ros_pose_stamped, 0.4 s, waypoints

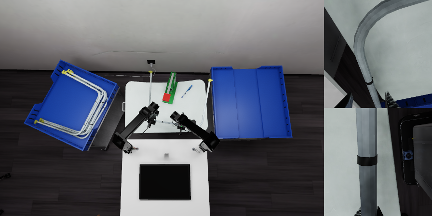R 179 -129 147, -2 -8 -100, -99 17 0, 13. L 227 69 217, -5 -25 -97, 93 -35 4, 34. Camera 6 3 1712, 20 1 -98, -3 -100 -2
right_pose: {position: {x: 0.1790, y: -0.1295, z: 0.1466}, orientation: {x: 0.644, y: -0.764, z: 0.025, w: 0.032}}
right_gripper: {position: 0.0127}
left_pose: {position: {x: 0.2267, y: 0.0693, z: 0.2175}, orientation: {x: 0.817, y: 0.561, z: -0.093, w: 0.091}}
left_gripper: {position: 0.0338}

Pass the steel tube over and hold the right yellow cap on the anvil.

right_pose: {position: {x: 0.1690, y: -0.0675, z: 0.1451}, orientation: {x: 0.573, y: -0.818, z: 0.034, w: 0.042}}
right_gripper: {position: 0.0000}
left_pose: {position: {x: 0.2205, y: 0.0636, z: 0.1975}, orientation: {x: 0.812, y: 0.567, z: -0.116, w: 0.075}}
left_gripper: {position: 0.0341}
